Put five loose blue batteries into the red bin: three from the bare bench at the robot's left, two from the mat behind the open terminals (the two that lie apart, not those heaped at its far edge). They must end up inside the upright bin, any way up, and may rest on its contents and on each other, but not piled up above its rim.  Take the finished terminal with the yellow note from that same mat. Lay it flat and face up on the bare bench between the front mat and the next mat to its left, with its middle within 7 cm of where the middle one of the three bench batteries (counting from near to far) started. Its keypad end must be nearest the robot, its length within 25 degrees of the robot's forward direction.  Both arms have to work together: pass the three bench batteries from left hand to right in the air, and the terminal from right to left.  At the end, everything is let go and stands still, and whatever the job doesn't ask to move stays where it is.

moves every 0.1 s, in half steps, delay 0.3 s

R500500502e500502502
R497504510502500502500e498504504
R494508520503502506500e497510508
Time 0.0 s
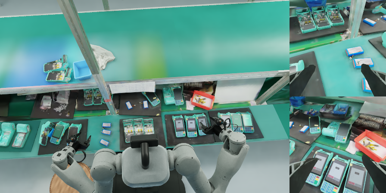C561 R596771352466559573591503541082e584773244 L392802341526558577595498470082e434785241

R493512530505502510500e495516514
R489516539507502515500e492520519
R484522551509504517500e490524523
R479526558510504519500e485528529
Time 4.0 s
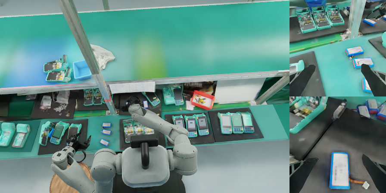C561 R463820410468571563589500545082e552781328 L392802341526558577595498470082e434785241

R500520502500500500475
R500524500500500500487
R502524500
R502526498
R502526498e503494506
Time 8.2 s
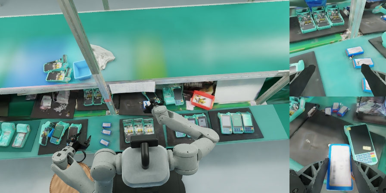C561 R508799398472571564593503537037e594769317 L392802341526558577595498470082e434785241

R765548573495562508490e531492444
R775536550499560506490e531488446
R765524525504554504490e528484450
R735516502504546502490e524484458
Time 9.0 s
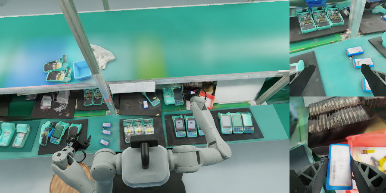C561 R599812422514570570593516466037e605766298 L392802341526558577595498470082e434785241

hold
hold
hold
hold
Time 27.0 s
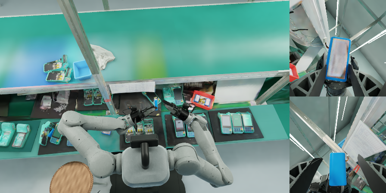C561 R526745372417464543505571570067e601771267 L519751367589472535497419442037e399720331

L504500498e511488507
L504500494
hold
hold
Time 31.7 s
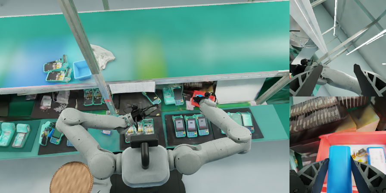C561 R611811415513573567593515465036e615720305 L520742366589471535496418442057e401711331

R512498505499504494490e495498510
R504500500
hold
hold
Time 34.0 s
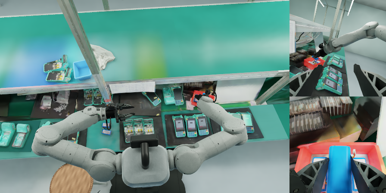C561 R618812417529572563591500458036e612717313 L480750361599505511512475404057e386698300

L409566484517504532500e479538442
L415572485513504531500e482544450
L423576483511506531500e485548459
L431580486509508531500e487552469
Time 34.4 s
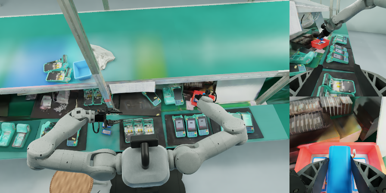C561 R618812417529572563591500458036e612717313 L461764356596528509512492401057e381703287

L437582489508508529500e490556479
L445584491506510529500e491556487
L450582494504512528500e494554497
L456578498504512528500e496552504
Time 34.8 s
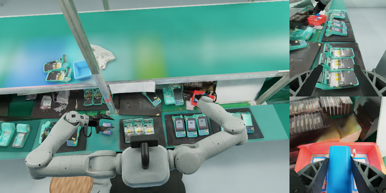C561 R618812417529572563591500458036e612717313 L445783351587550506506501400057e378712279

L458576500502512528500e497548510
L463568507504514526500e501544516
L465562513504514526500e500538522
L467556511502512526500e502534524
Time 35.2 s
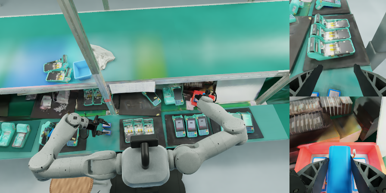C561 R618812417529572563591500458036e612717313 L434801349573568499497502400057e377723278

L469548515502512524500e504526524
L471542516502512522500e504520526
L474530520502510520500e504516526
L476522520502508518500e504512522
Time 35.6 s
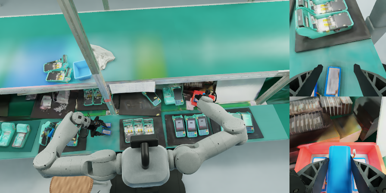C561 R618812417529572563591500458036e612717313 L426815350558581493486502401058e377730282

L480516518503506514500e502508518
L485512513501504510500e503506512
L489506509501502506500e501504508
L496502504e500502502
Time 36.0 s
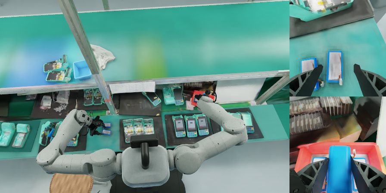C561 R618812417529572563591500458036e612717313 L421822352545589490479500402058e378734287

hold
hold
hold
hold
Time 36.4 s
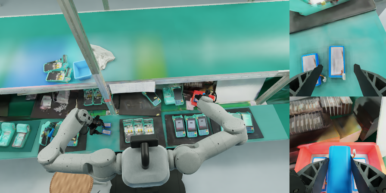C561 R618812417529572563591500458036e612717313 L419823354542590490477500403058e378734288

R500510500 L498510500500500502491
R500520500 L498520500500500500491
R496526502 L500524500500500500495
R496524502 L498526500
R498524502 L502526500
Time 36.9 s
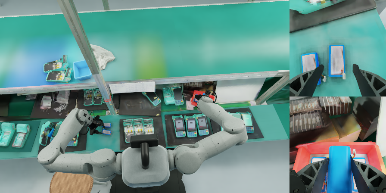C561 R619813417529572563591500458036e612717314 L419824354541591491477500403052e378735288

R498524502 L500526498
R496524502 L500526498
R496524502 L500526500
R498524500 L500524498
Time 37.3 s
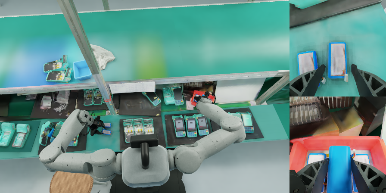C561 R619818417529572563591500458036e610718317 L419829354541591491477500403049e379737290

R498522502 L500522498
R496512502500498500514e489494517 L498514498498500500473
R496504502500498500508e491490513 L500506500498500500473
L500502500500500500485
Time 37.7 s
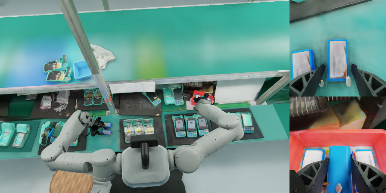C561 R619823417529572563591500458036e609720320 L419833354541591491477500403049e379739291

L500502500500500500487
L500502500500500500487
L500502500500500500487
R494474499502498502500 L502476498500500498490
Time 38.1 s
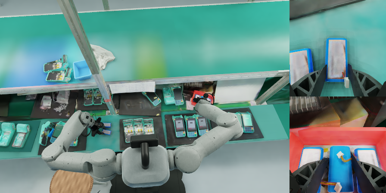C561 R619824417529572563591500458044e608719321 L419834354541591490477500403036e379739291

R492448497 L506450499498500496490
R469432487511490509500 L531430495493496485490
R444428477519482516500 L557424491490492475490
R433440466518478522524 L569432486486492471490
R424442469522476524524 L572440484484494471490
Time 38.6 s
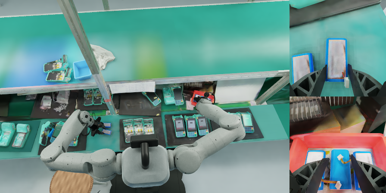C561 R617817417527571565592502460044e611718315 L421828353544589488477498403036e379738290

R426444468522478524513 L573446488485494469490
R422444471524478524500 L575446494485494469490
R428434478526480524500 L574448502485492469490
R432442468522478522500 L576448508485492469490
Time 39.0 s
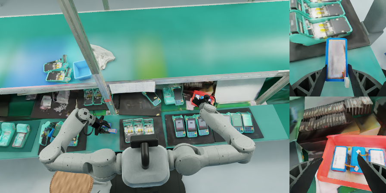C561 R604806409506564576596518478067e618728290 L436815350563575482482492402036e379737290

R435448464522478520500 L573448512483494468490
R435450464520478520500 L575448516485494467490
R433450464520478520500 L575448518485492467490
R435450464521478518500 L575448518483492468490
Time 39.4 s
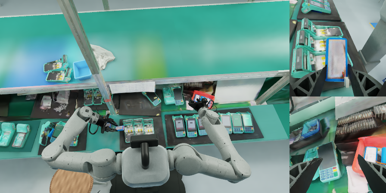C561 R588794403482549585593536499067e614747270 L452804350580556479485484402036e380740293

R435452464520478520500 L575448518485492469490e514518529
R435450464520478520500 L575448518485494467490e516518529
R435452464521478518500 L573450518485494469490
R433452464521478518500 L575448520485492469490
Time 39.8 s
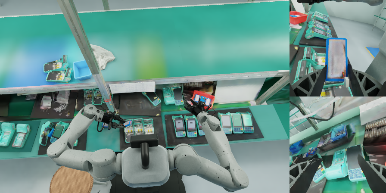C561 R574784396461531587585548521067e610751261 L468793354592532478486475404036e382745298

R433454462520476520500 L575448516483494466490
R433454462520476520500 L575446514483494466490
R433454464520478520500 L575448516483492466490
R431452464520476520500 L575448514485494467490
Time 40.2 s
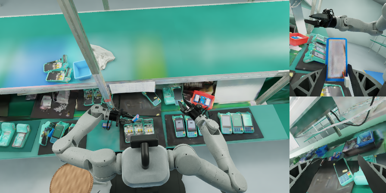C561 R560773388443511582572554543067e608753257 L483782358598507482485467407036e386751304

R431452464520476520500 L575448514485494467490
R433450464520476520500 L575444516483494466490
R431450464520476520500 L575444514483494466490
R431450464520476520500 L575444514485492467490
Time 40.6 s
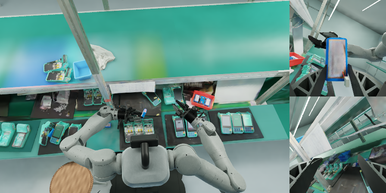C561 R546763381430490571555555563067e607755257 L498772362598482488482460410036e392759308

R428448468519478518500 L575442512485494469490
R428446472519480516500 L576438508486496471490
R443454485511488509500e497522530 L558442499494498481490
R460464501504496504500e498514520 L541450491499500492490
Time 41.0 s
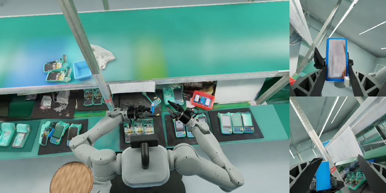C561 R532752373422470555535551578067e608757263 L514761367591459498477454414036e401768312

R480478502 L516470495
R492492497 L504484498
L498494502
L498494502
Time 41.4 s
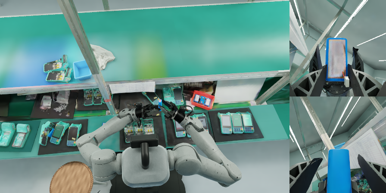C561 R522744371421461547527548584067e608760268 L524751367586450502474452416036e408773314

L498496502
L498496502
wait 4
R500500500500500500460
R500500500500500500460
R500500500500500500469
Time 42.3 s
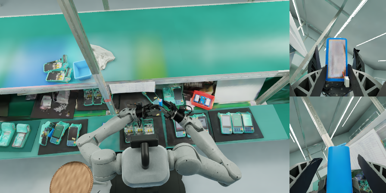C561 R521744371421461547527548584067e608761269 L525750367586449501473452416036e408773315

R500500502500500500486
R500500502500500500486
R500500502500500500486
L500500498500500500523
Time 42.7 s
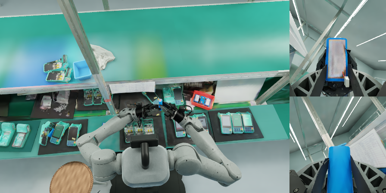C561 R521744371421461547526547584036e608761269 L525750367586449501473452416036e408773315

L502500498500500500523
L502502500500500502516
hold
hold
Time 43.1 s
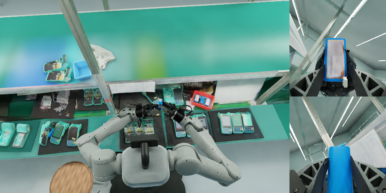C561 R521744371421461547527547584036e608761269 L524750367586449501473453416049e408773315

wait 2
R510482497 L490490501
R520466496 L480478502
R523458494 L475472506
R521462494 L475472506
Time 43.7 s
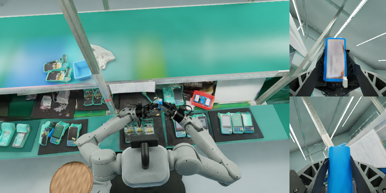C561 R522743371421461547527548584036e608760269 L524750366586450501473452416058e408772315

R512476497 L486484503
R504492498 L496494502
hold
hold
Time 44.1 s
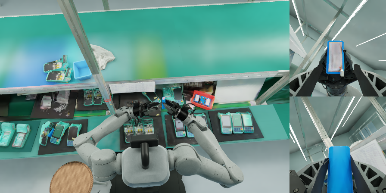C561 R526736371421461547527548584036e609758266 L520745367586450501473452416058e405770314

R503506506496502498490e502496500
R516526527489508493490e508486503
R533556555479516486490e515474509
R553588579469524481490e521464514
R577614591462530475490e524454520
